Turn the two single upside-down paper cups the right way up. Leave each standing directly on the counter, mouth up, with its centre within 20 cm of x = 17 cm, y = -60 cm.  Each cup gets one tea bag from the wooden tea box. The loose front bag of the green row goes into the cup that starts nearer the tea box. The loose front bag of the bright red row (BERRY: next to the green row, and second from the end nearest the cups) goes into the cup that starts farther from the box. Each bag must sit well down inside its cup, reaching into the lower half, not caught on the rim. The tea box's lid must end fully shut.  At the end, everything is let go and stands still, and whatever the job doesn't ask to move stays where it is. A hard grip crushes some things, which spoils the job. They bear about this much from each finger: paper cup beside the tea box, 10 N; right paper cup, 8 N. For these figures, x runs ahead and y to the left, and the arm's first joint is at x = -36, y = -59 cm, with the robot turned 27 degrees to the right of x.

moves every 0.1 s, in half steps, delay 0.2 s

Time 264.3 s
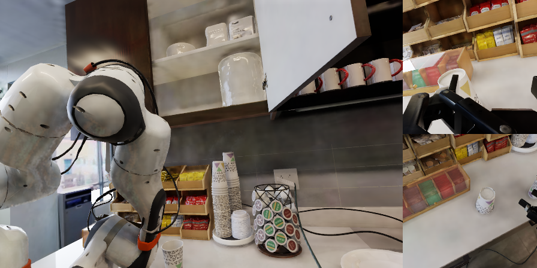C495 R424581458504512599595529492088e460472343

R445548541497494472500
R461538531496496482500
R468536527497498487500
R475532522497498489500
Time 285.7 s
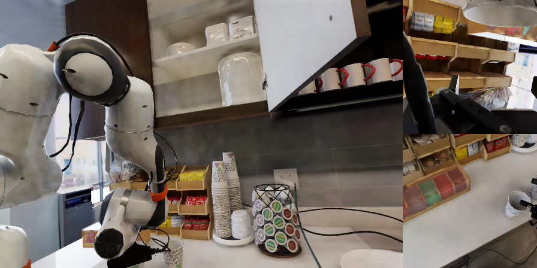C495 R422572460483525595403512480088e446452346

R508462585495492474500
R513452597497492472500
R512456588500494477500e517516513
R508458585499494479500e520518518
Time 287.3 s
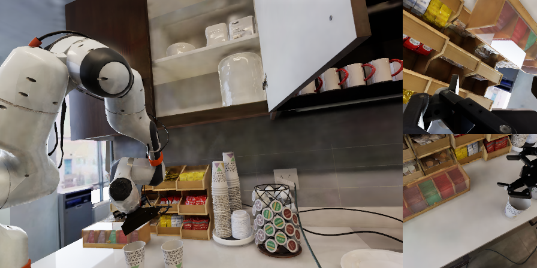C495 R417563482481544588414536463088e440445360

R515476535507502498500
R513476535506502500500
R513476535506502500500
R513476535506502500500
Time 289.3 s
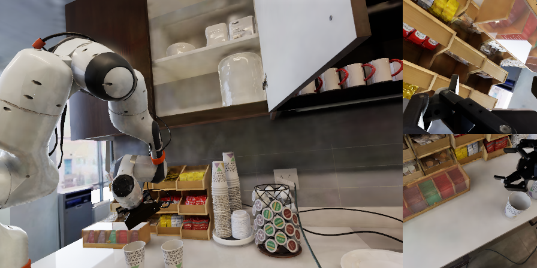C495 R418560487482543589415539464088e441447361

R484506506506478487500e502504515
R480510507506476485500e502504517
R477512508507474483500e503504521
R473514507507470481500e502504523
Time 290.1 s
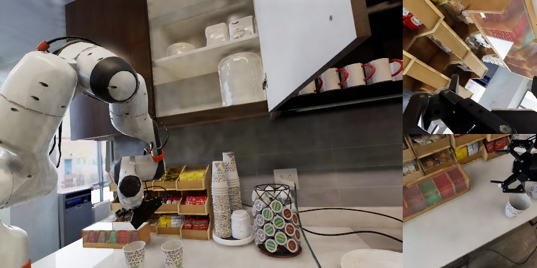C495 R412561489470542586431553450088e441447365

R459518506511456474500e499506529
R456520503514454473500e498506531
R454520502514452473500e498506532
R452522500514450473500e495506534
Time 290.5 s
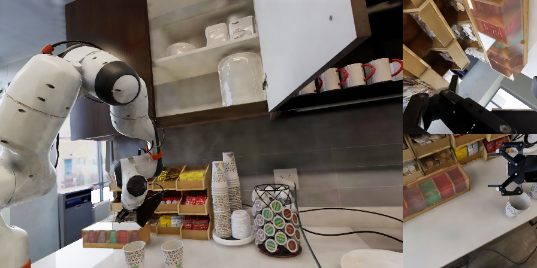C495 R407563490459543581450564441088e441448368

R449522499514446471500e495506536
R447524496514444471500e493504535
R444526493516442471500e492504537
R445528489516440471500e490504539
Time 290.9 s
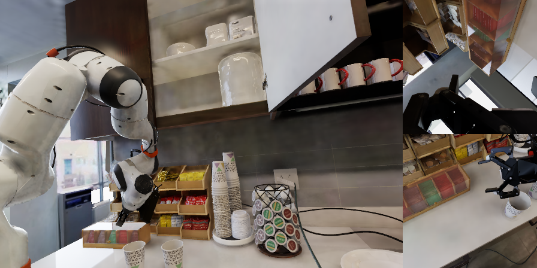C495 R400566490448546572477574436088e441449373

R444530485516438471500e488504538
R443532481515436469500e488504538
R444534477515434469500e486504538
R445536475515432469500e485504540
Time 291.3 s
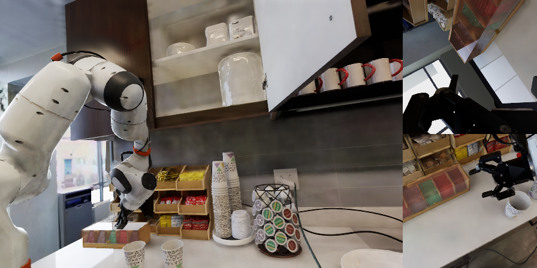C495 R393570490437551559510580440088e440450378

R448538471515430469500e483504539
R451540468515428469500e481504540
R455542465513428466500e481504540
R458546462513426466500e479504540
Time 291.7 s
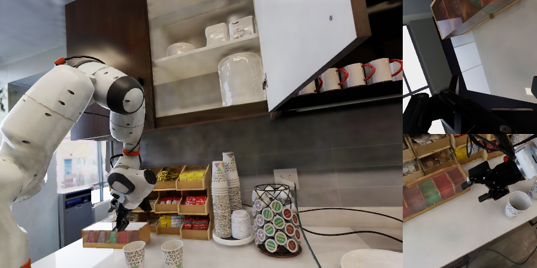C495 R386574488432560542543579457088e438450384

R463548459511424466500e479504540
R468550456511424466500e477504539
R475550456512424464500e475504539
R479550455510424463500e473504538
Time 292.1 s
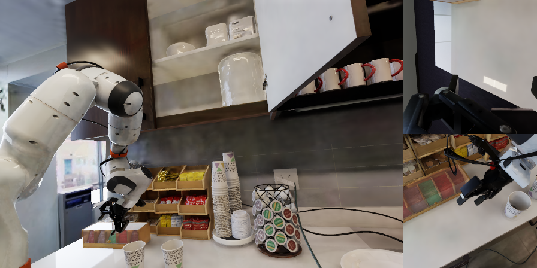C495 R380580485433570524569571485088e435451390

R485552457510422463500e473504538
R492552459508422461500e471504538
R498552460508422461500e469504537
R506552462509422459500e470504535
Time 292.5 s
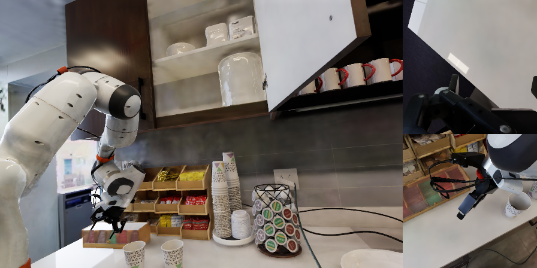C495 R376586482442581507581556521088e431452395

R511552466509424459500e468504535
R517550469509424457500e466504532
R519548474509424457500e466504532
R524546480510424455500e465504532
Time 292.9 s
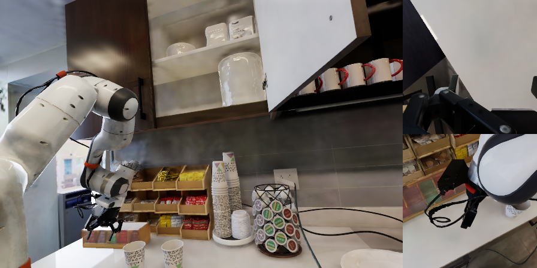C495 R374592479459591497574536556088e427453400

R527542484510426455500e465504532
R530540489512428456500e463504529
R532538496512430456500e464504528
R535534501512430456500e462504527
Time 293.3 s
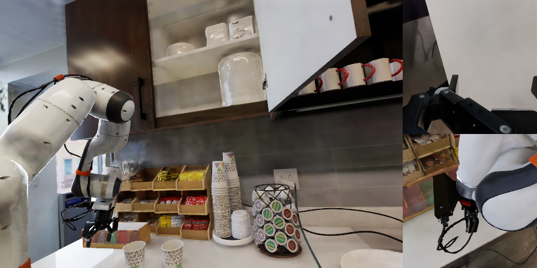C495 R375597479480598495551515584088e422454405

R533530507512430454500e462504527
R532526513514432454500e460504525
R530522518516432457500e461504523
R529520522516434457500e461504523
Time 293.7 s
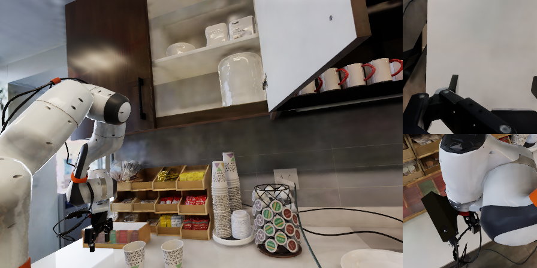C495 R376601482499600501518499598088e417454409

R526516526516436457500e461504521
R523512529518438457500e462504519
R518510532517440459500e462504517
R516508533519442462500e462504517
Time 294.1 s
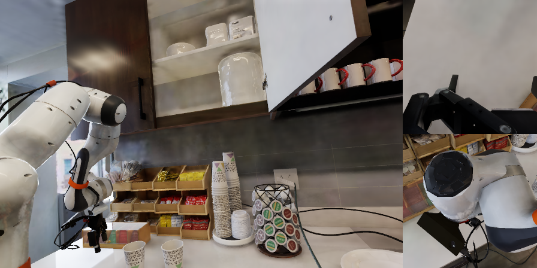C495 R376602487515598514482489598088e412455412

R513506535519444462500e463504515
R511502536518446463500e465504513
R507500535518448465500e465504513
R503500536517450467500e466502512
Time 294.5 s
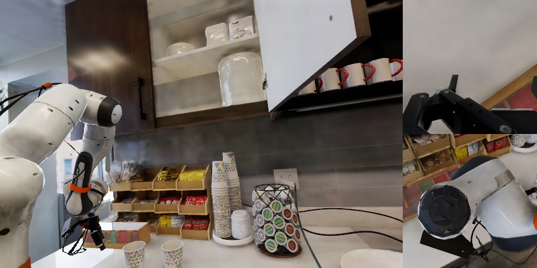C495 R375602493523593530450485585088e407455414

R501498533519452468500e468502510
R498498532518454470500e468502510
R496496530518456472500e471502509
R495496528517458474500e473502507
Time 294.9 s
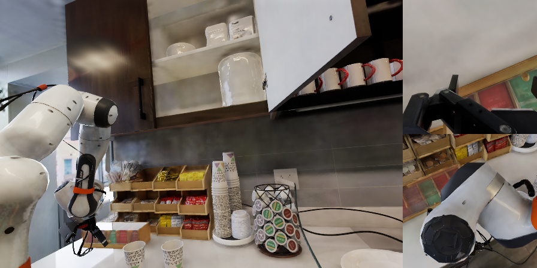C495 R372601499525586544427487567088e402455416

R495496526515462475500e475502508
R496496524514466477500e476502506
R496498522514468479500e478502506
R497498520514470479500e480502505
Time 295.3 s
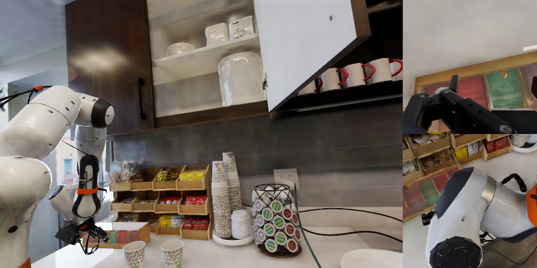C495 R368599503523580556413491549088e399456417

R498498516513472481500e482502504
R500500515510476484500e484502504
R503502511510480486500e487502503
R506502508509484488500e489502503
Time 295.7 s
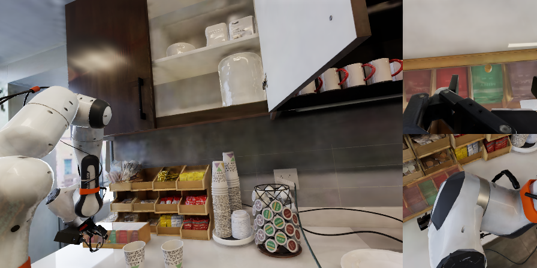C495 R364597507519575563406495535088e396456417

R509504505507488489500e491502502
R512506503506492491500e493502502
R514506502506496493500e493502502
R516506500503496495500
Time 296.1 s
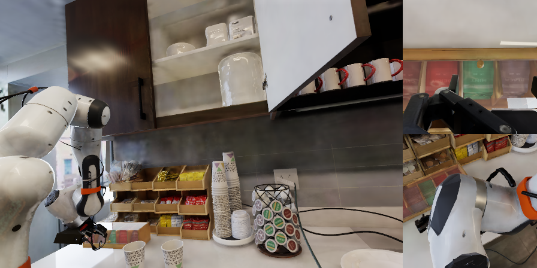C495 R362597508517573566404498527088e395456417

R517508498503498495500
R519508497503498495500
R518508496503498495500
R518508496503498495500
R518508496503498495500
R518508496503498495500
R519508497503498495500
R516508496
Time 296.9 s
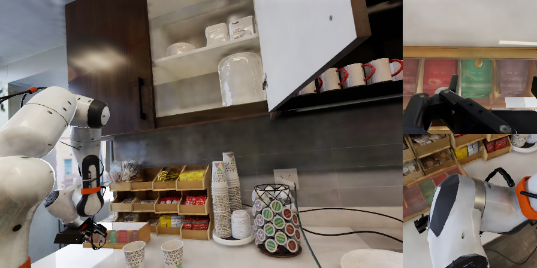C495 R362597509517572567403499526088e394456417

R510506494
R506504493
R504504493
R506504493
